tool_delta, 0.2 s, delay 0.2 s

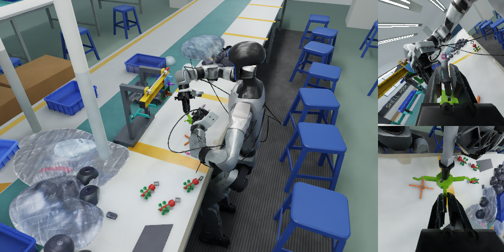R -9 717 984, 13 79 -60, -52 -46 -72, 6. L 54 679 952, 13 -15 98, 72 69 1, 12. Camera 893, 0 63 78, 100 0 0

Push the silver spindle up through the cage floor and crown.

R494501501501500500494 L500500500500500500488
